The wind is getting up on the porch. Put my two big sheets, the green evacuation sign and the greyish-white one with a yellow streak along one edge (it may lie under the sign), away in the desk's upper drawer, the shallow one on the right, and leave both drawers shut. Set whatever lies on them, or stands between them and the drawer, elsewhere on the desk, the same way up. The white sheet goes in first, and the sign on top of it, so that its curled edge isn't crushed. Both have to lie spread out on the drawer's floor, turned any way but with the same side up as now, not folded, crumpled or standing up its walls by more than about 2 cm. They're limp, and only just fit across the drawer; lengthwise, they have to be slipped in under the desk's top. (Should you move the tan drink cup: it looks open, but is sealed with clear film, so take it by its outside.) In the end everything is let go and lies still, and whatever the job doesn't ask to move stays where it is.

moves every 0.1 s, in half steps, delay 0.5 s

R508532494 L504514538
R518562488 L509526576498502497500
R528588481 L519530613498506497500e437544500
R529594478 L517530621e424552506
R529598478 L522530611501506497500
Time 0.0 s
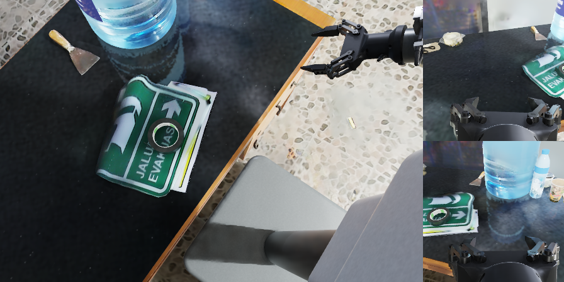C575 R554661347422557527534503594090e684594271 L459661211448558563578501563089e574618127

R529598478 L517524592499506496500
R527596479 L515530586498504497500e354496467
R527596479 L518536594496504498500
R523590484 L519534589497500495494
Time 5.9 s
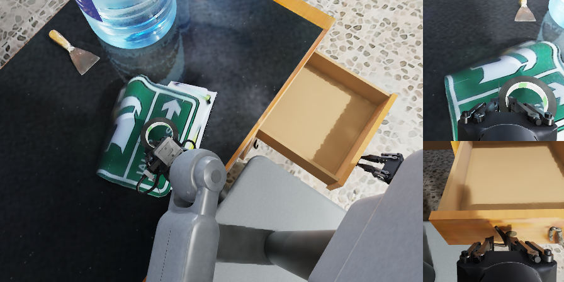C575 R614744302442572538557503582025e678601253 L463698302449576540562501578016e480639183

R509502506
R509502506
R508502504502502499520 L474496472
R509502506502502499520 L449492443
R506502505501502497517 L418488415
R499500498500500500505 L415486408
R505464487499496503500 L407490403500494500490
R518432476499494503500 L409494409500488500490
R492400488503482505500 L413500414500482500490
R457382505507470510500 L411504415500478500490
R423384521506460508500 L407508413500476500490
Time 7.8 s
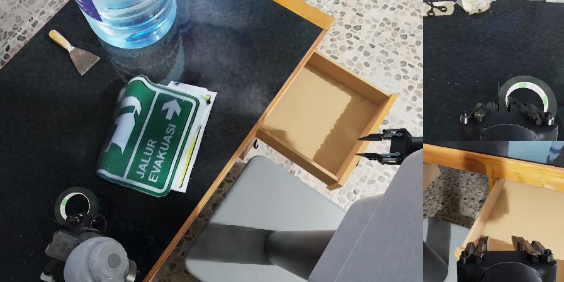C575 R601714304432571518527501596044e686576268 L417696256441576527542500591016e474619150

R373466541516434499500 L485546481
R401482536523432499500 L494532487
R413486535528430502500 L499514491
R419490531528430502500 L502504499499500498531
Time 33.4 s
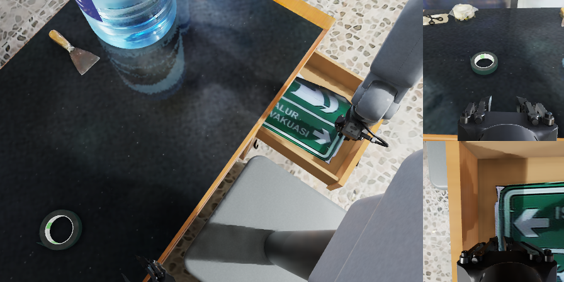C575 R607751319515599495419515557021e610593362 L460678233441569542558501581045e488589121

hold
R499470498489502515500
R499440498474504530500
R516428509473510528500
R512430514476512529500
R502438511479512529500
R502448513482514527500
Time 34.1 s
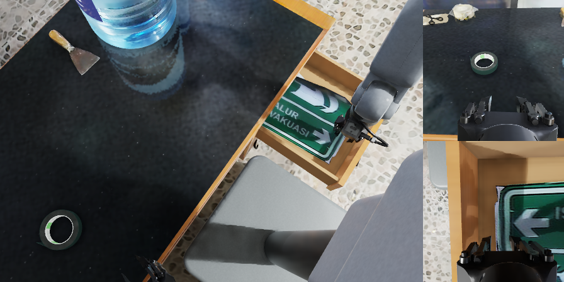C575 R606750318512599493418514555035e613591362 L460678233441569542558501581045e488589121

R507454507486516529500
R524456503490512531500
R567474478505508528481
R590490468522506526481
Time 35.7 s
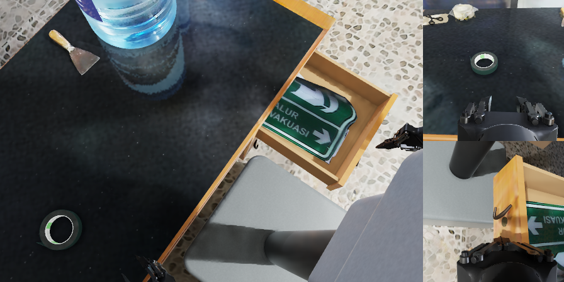C575 R626741309444583495428454551000e683588296 L460678233441569542558501581045e488589121

R376492587516506520500
R377494586517504518500
R379494585517504518500
R379494585517504518500
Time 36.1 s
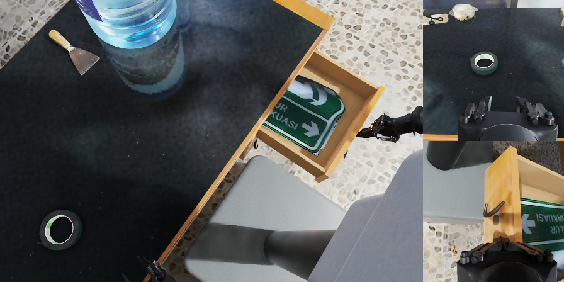C575 R609743321440580501431447549000e681597296 L460678233441569542558501581045e488589121

R391494574513504515500e457576490
R404492565512504514500e458570488
R434492545507504510500
R457494529502502506500
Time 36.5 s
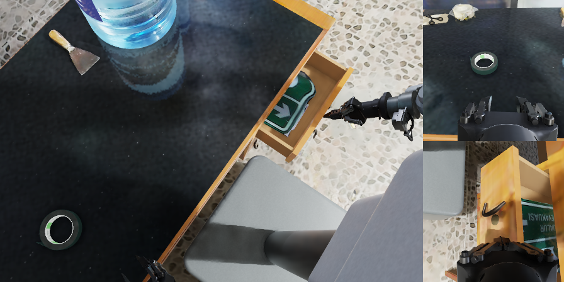C575 R587743337432572511438435544000e676610295 L460678233441569542558501581045e488589121

R469498519
R472498516e483524490
R481496511e488518486
R487494506
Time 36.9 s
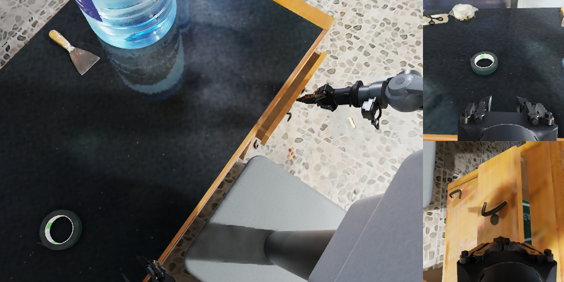C575 R568742351426565518445426539000e669623295 L460678233441569542558501581045e488589121

R494498502
R496498501
R496498501
R496498501
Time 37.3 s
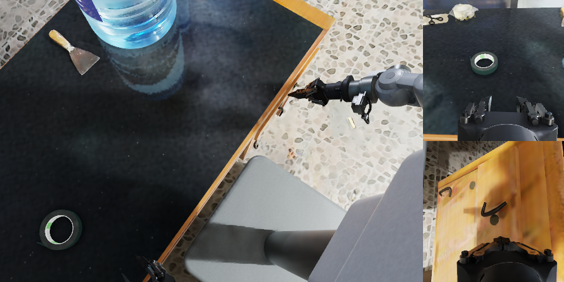C575 R563743354426564518445426539000e666627295 L460678233441569542558501581045e488589121

R496498501
hold
hold
hold
R495498503
R492498506
R493498505
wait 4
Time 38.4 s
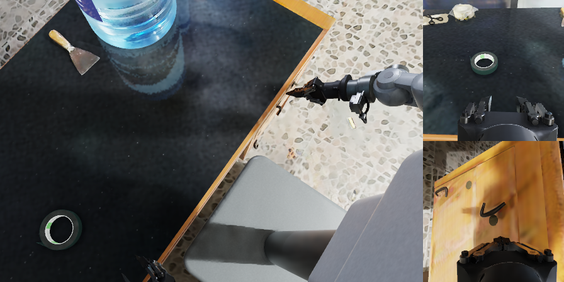C575 R561742355425563519446425539000e665628294 L460678233441569542558501581045e488589121

hold
R525486483
R553472464
R584454450499500496533
R598442445498500494533
R588438455499498496540
R578446461499498496535
R548472475498500497524
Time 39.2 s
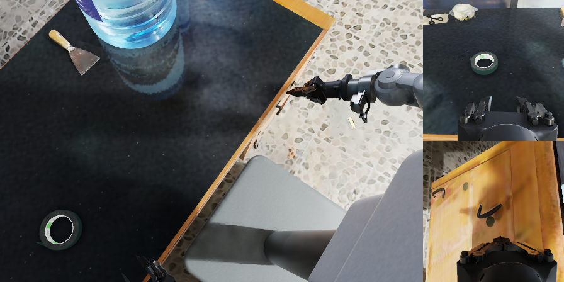C575 R562739354424562519448424539000e667626293 L460678233441569542558501581045e488589121

R524496486498500497512
R510504493
R508504494
R510506493
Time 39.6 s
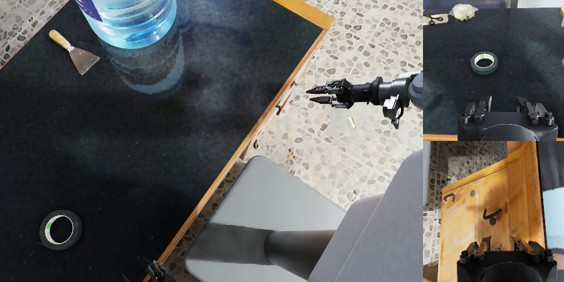C575 R577726346424562520448424538041e677611288 L460678233441569542558501581045e488589121

R510506493
R508506494
R505504497
R503502498
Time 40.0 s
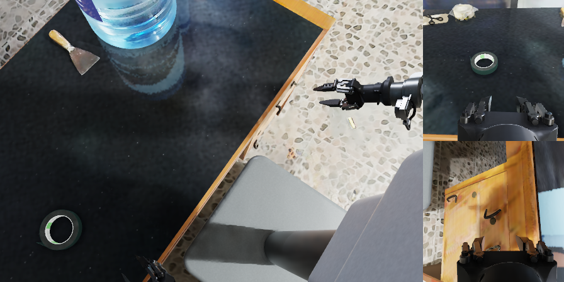C575 R580724345425563520447424539059e680606287 L460678233441569542558501581045e488589121

hold
hold
hold
hold
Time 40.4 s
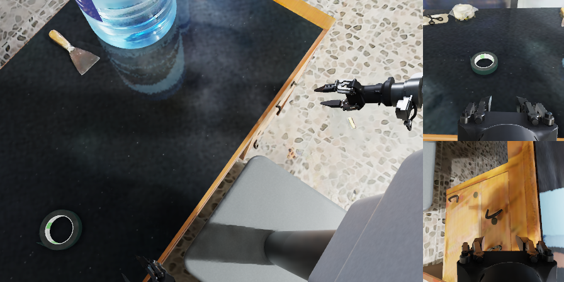C575 R581724344425563519447425539059e680605287 L460678233441569542558501581045e488589121

hold
hold
hold
hold
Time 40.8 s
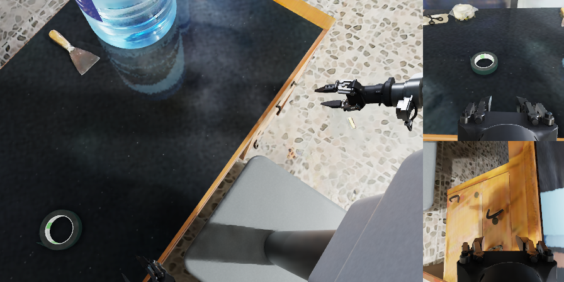C575 R581724344425563519447425539059e680605286 L460678233441569542558501581045e488589121

hold
hold
hold
hold
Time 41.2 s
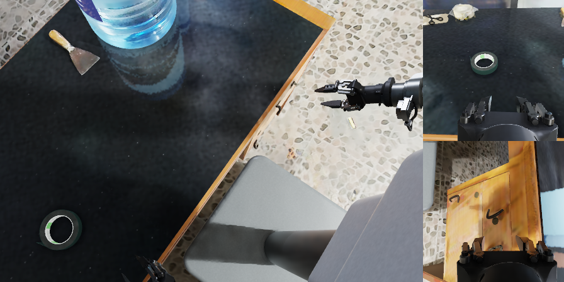C575 R581724344425563519447425539059e680605286 L460678233441569542558501581045e488589121

hold
hold
hold
hold
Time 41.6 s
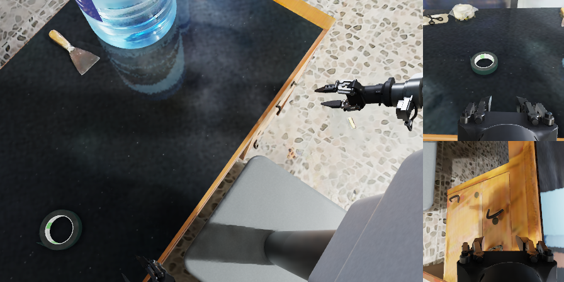C575 R581724344425563519447425539059e680605286 L460678233441569542558501581045e488589121

done
